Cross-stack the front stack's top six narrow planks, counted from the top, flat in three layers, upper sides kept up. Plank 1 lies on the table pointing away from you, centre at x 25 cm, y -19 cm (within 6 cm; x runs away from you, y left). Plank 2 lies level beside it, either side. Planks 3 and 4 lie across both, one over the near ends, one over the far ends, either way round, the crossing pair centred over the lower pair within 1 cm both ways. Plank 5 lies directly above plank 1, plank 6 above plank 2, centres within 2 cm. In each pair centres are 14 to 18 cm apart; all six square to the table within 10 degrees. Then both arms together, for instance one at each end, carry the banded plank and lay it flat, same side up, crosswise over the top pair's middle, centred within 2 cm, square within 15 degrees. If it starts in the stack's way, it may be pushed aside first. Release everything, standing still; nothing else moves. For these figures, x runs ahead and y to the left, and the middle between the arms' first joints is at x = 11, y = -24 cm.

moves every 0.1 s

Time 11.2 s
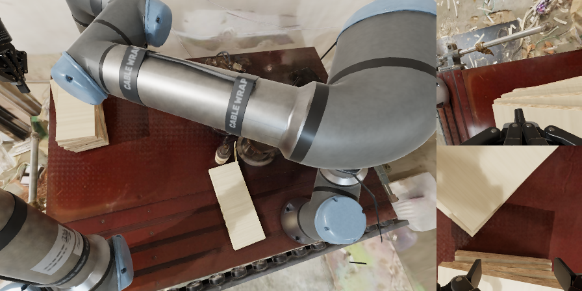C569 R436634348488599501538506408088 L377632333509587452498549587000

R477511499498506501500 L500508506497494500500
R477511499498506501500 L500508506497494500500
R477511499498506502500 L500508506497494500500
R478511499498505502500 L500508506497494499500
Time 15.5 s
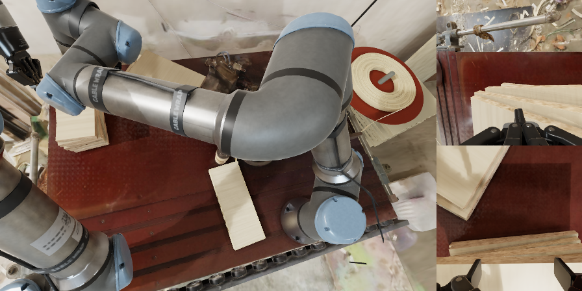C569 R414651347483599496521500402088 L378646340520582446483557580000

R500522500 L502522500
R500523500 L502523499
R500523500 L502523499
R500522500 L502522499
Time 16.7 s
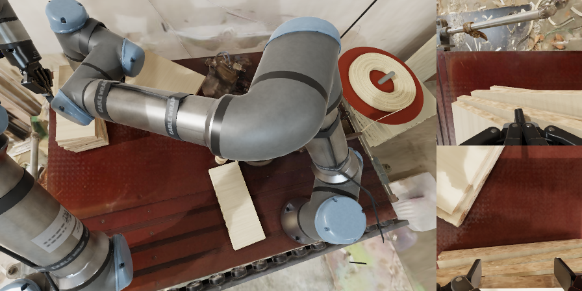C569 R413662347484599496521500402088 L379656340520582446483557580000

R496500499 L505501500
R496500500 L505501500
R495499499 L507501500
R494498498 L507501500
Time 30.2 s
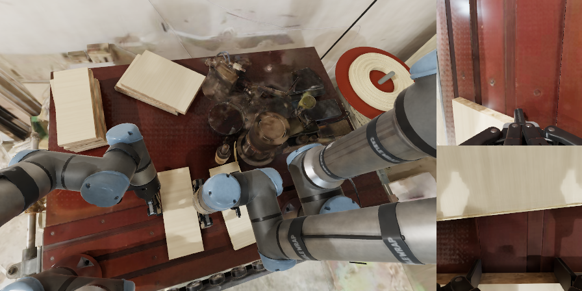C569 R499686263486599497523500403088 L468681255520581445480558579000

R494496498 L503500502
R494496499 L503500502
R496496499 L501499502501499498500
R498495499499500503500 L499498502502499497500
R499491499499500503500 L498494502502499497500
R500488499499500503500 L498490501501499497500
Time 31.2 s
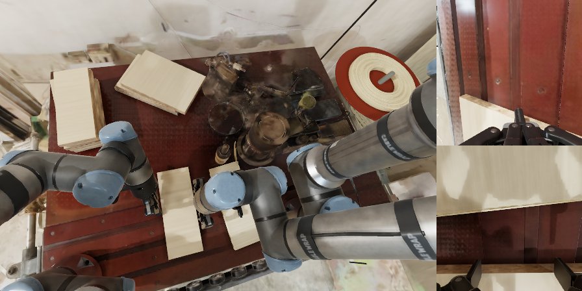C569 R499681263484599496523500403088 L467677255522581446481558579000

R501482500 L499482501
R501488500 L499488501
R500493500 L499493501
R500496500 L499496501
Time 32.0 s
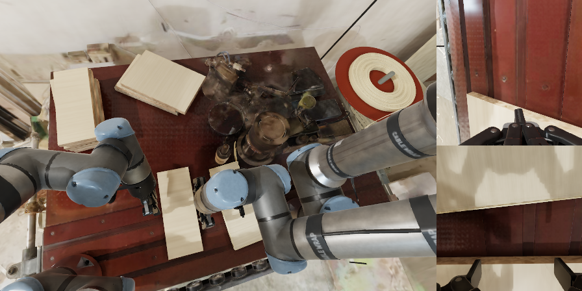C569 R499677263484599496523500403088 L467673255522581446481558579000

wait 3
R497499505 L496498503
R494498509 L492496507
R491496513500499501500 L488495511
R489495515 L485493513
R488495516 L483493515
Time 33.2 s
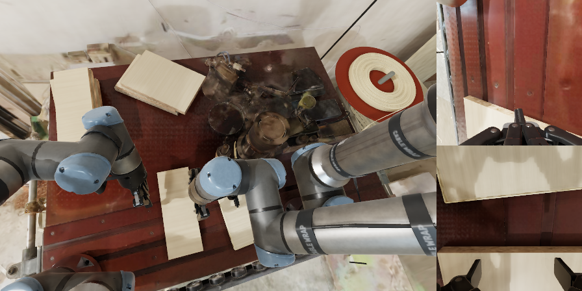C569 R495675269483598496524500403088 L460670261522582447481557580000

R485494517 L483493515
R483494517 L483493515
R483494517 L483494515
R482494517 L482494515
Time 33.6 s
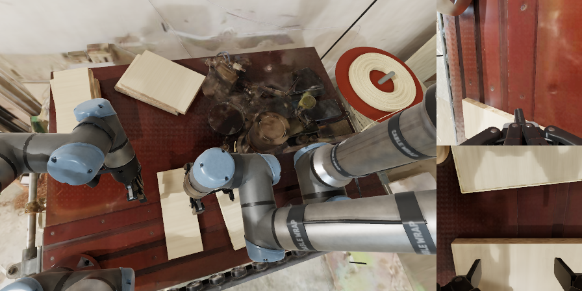C569 R491674273483598496524500403088 L456669265522582447481557580000

R482493517 L482494516
R482493517500499500500 L482494516
R483494516 L484494515
R483494516 L484494514
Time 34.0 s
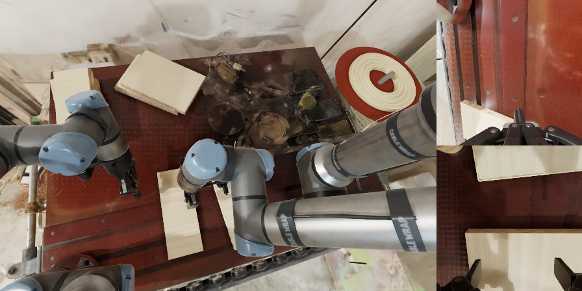C569 R487672277482598496524500403088 L452667269522582447481557580000

R483494516 L484494514
R483494517 L483494515
R483493517 L483494515
R483493517 L482494516
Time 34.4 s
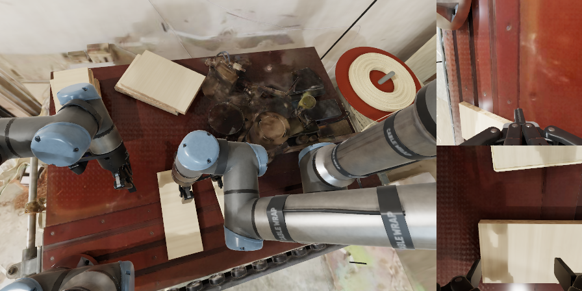C569 R483671281482598496524500403088 L448666272522582447481557580000

R482493517 L482494516
R482494517 L482494516
R483494516 L484494514
R483494516 L484494514500499501500
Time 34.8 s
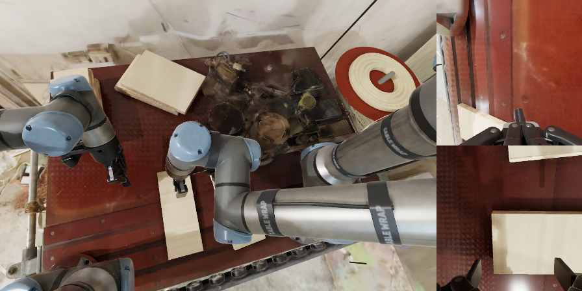C569 R479669284482598496524500403088 L444664276522582447481557580000

R483494516 L484494514
R483494517 L483494515
R483494517500499500500 L483494515
R483494517 L482494516
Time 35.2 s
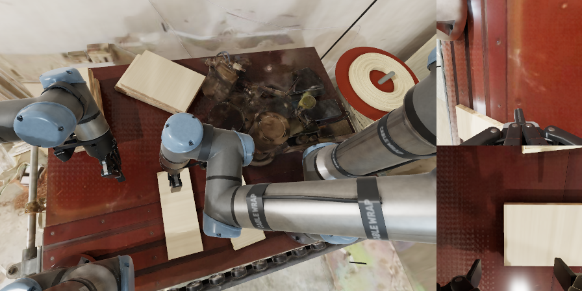C569 R474668288482598496525500403088 L440662280521582447480557580000

R482494517 L482494516
R482494518 L482494516
R483495516 L484495514
R483495517 L484495514
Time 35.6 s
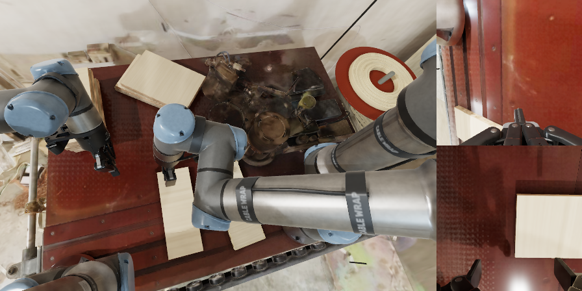C569 R470666292482598496525500403088 L435661284521582447479557580000

R483495516 L484495514
R483494517 L483495515
R483494517 L483495515
R483494517 L482495516
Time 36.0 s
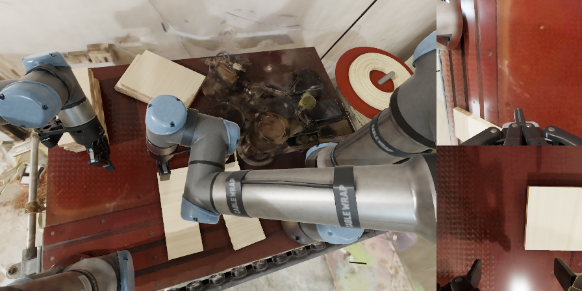C569 R466665296482598496525500403088 L431659287521582447479557580000

R482494518 L482495516
R482494518 L482494516
R483495517 L484495515
R483495516500499500500 L484495515499499500500
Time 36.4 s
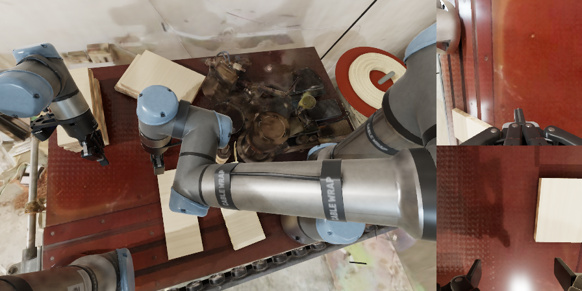C569 R462663300482598496525500403088 L427658291521582447479557580000

R483495516 L484495515
R483495517 L483495515
R483495517 L482495515
R483495518 L482495515
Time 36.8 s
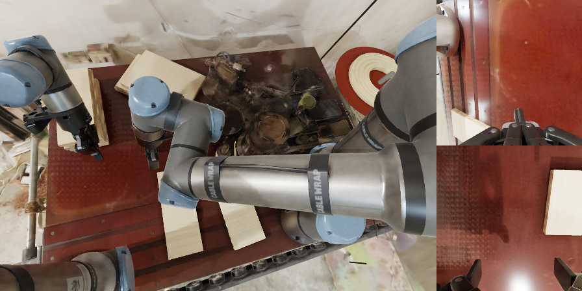C569 R458662303482598496526500403088 L424657294522582447479557579000

R483495518 L482495516
R482495518 L482495516
R483495516 L484495515
R483495516 L484496515
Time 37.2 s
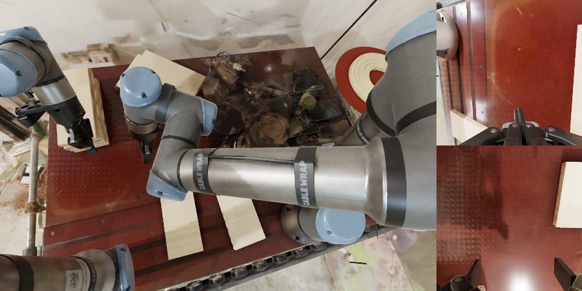C569 R454661307482598496526500403088 L419655298522582447479557579000

R483496517 L484496515
R483496517 L483496515
R483496518 L483496515
R483496518500499500500 L482496516
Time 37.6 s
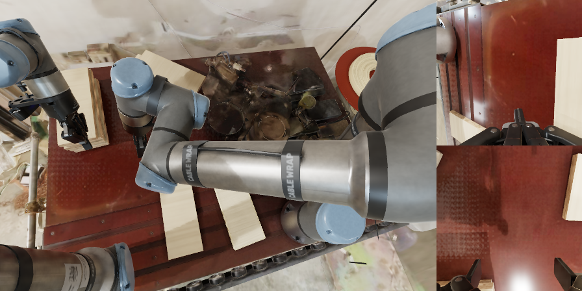C569 R450659310482598496526500403088 L415654302522582447479557579000

R482496518 L482496516
R482496518 L482496516
R483496517 L483496515
R483496517 L483496515
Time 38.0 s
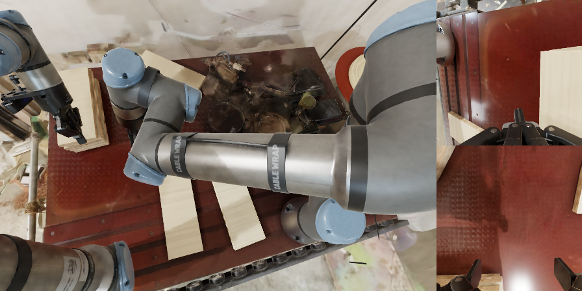C569 R446658314482598496527500404088 L411653305522582447479557579000

R483496517 L483497515
R483497517 L483497515499499500500
R483497517 L483497516
R482497518 L482497516
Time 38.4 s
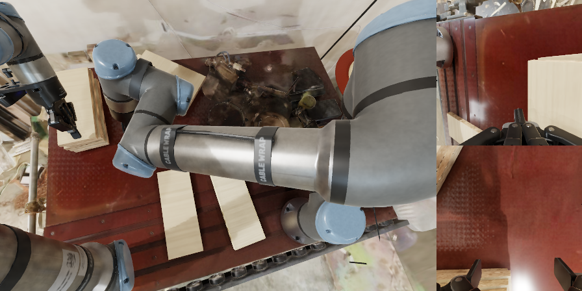C569 R441657319482598496527501404088 L406652309522582447478557579000

R482497518 L482497516
R482497518 L482497516
R483497517499499501500 L483497515
R484497517 L484498515
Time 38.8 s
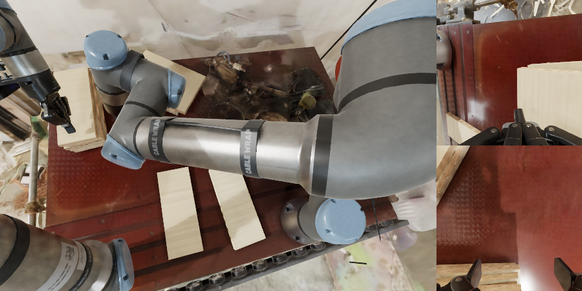C569 R438656322482598495527500404088 L402651313522581446478558579000

R483498517 L483498515
R483498517 L483498515
R483498518 L482498516
R482498518 L482498516
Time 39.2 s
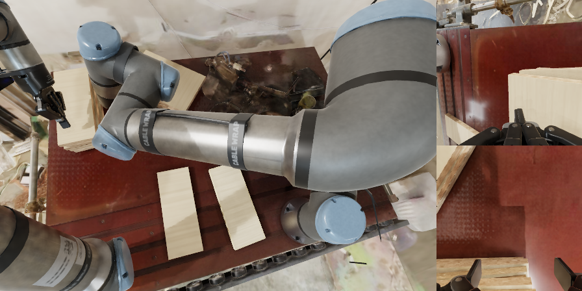C569 R433655326481598495528500404088 L398650317522581446478558579000

R482497518 L482498516
R482497518 L482498516
R483498517 L484498515
R484498517 L484498515499500501500
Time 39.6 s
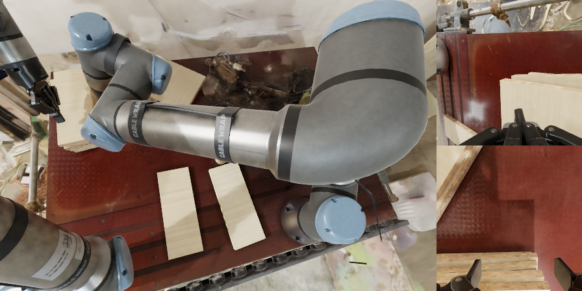C569 R429655330481598495528500404088 L393649321522581446478558579000

R484498517 L483498515
R483498518 L483498516
R483498518 L482498516
R482498518 L482498516
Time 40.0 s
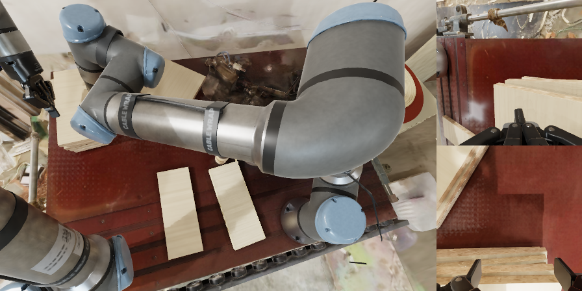C569 R425654333481598495528500404088 L390649324522581446477558578000

R482498518 L482498516
R482498518 L482498516
R483499517 L483499515
R485499517 L484499515
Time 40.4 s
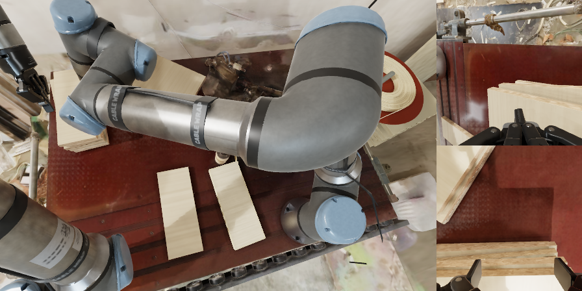C569 R420653338481598495528500404088 L385648328521581446477558578000

R486499516500499500500 L486499513
R487499514 L487499512
R488499513 L488499511
R489499512 L489500510
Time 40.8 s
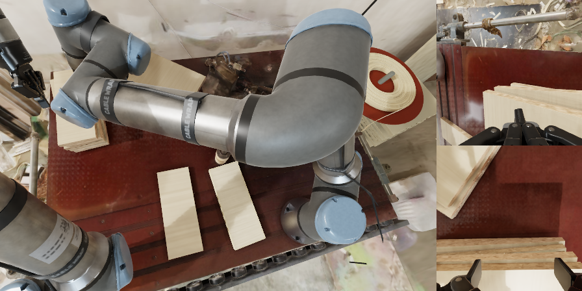C569 R417653341481598495529500404088 L381647331521581446477558578000

R490500511 L490500509
R491500510 L491500509
R492500509 L492500508
R493500508 L493500507
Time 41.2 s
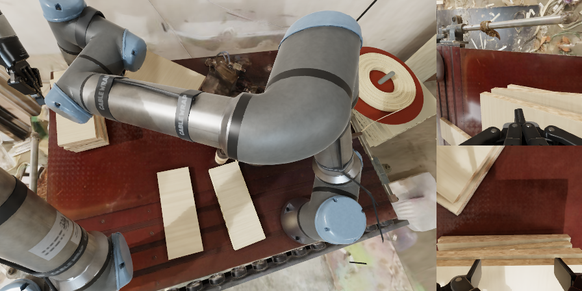C569 R415652343481598494529500404088 L379647333521581446477558578000

R494500508 L494500506
R495501507 L494501505
R495501507 L495501505
R496501506 L495501504
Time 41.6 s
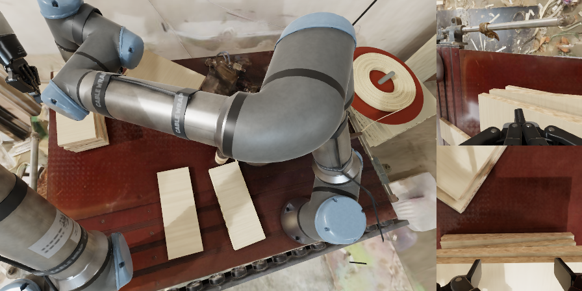C569 R413652344481598494529500404088 L378647335521581446477558578000

R496501506 L496501504499499500500
R496501505 L496501504
R497501505 L497501503
R497501505 L497501503
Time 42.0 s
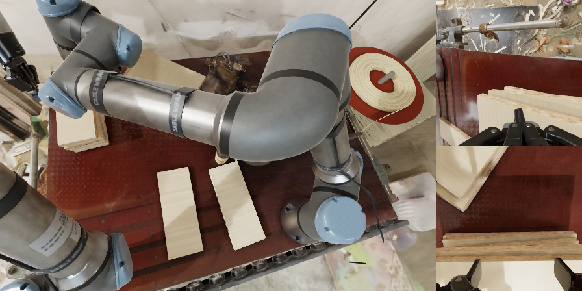C569 R412652345481598494529500404088 L377647336522581446477558578000

R497501505 L497501503
R497501504 L497501503
R497501504 L497501503
R497501504 L497501503
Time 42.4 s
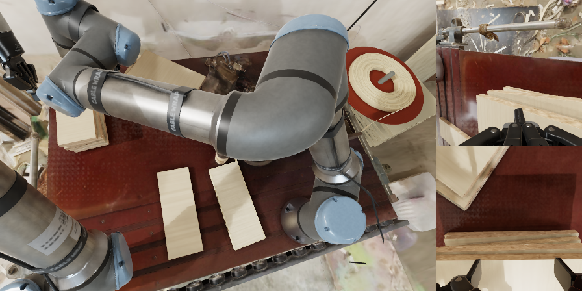C569 R411652346481598494529500404088 L376647336522581446477558578000

R497501504 L497501503
R498501505 L497501503
R498501505 L497501502
R498501504 L498501502
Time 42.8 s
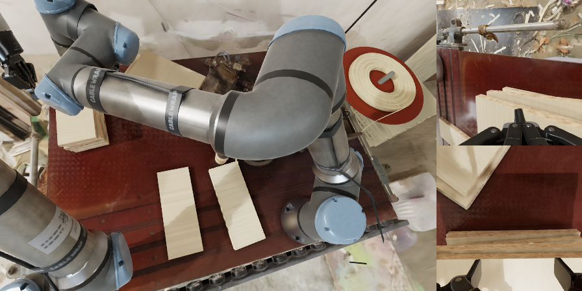C569 R411652347481598494529500404088 L375646337522581446477558578000

R499501503 L499501501
R499501503
R500501502
R500501502
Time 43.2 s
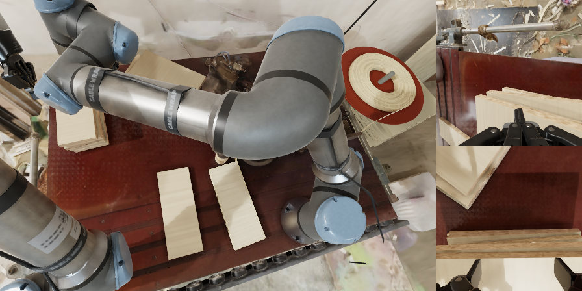C569 R410652347481598494529500404088 L375646337522581446477558578000

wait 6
R499506499 L501506501
R499512499 L501511501
R499518499 L502517501
R499522499 L503521501
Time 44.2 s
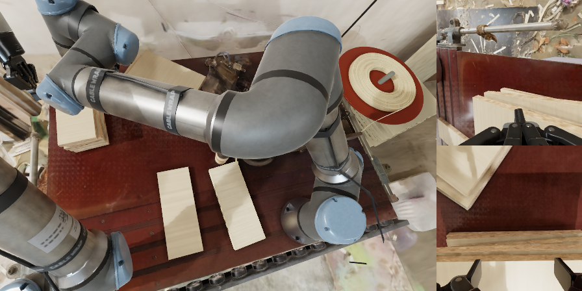C569 R410653348481598494529500404088 L375648337522581446477559578000

R499520499 L503519500
R499520499 L503520500
R499521499 L502521500
R499522499 L502522500
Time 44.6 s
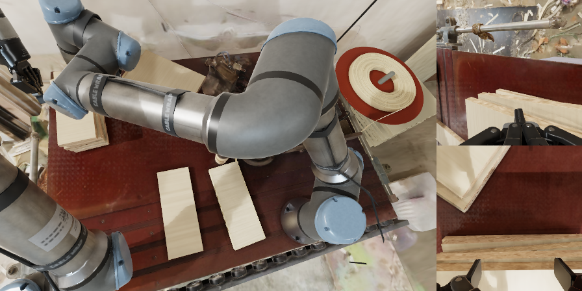C569 R410659348481598494529500404088 L375653338522581446477559578000

R499523499 L502522500
R499518499 L502518500
R499516499 L502516500
R499514498 L502514500
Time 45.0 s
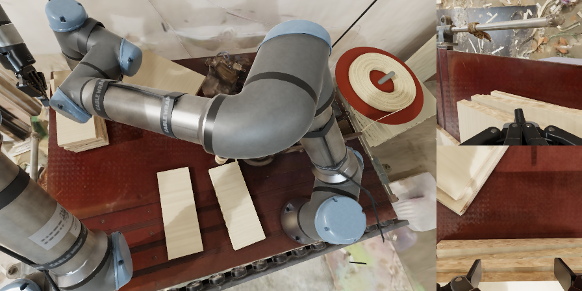C569 R410663348481598494529500404088 L375658338522581446477559578000

R498511498 L503511500
R498508498 L503508500
R497505498 L503505500
R497503498 L504503500
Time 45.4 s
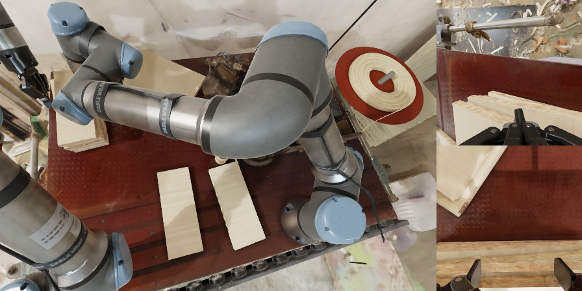C569 R410665348481598494529500404088 L376660338522581446477559578000

R496502498 L504502501
R496501498 L504501501
R495500497 L505501501
R495500497 L505500501
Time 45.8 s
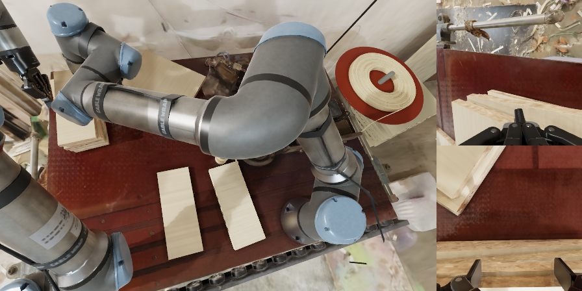C569 R409666348481598494529500404088 L376660338522581445477559578000

R494499496 L506500501
R493498495 L507500501
R493497495 L507500501
R493496495 L506500501
